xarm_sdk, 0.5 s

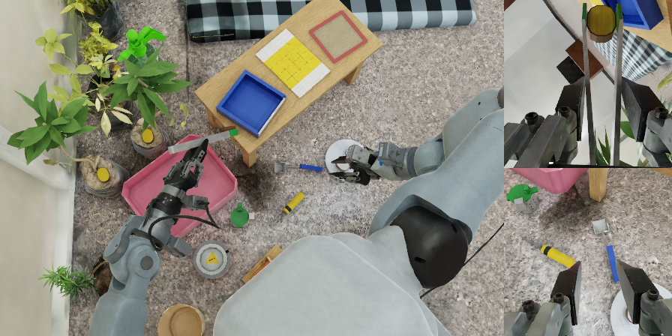R 203 -353 190, 52 37 -77, 58 -82 -1, 32. L 417 -110 385, 42 -88 -24, 49 44 -76, 29. Camera 96 18 1436, 19 -16 -97, -65 -76 0
right.set_servo_cartesian([202.9, -352.7, 189.9, -179.6, -39.7, 34.9])
right.set_gripper_position(265)
left.set_servo_cartesian([417.3, -110.0, 384.5, -107.5, 37.6, -165.2])
left.set_gripper_position(244)

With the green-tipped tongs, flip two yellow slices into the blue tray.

right.set_servo_cartesian([203.0, -352.5, 190.1, -179.6, -39.7, 34.9])
right.set_gripper_position(272)
left.set_servo_cartesian([436.7, -156.8, 374.2, -106.0, 55.8, -171.7])
left.set_gripper_position(159)
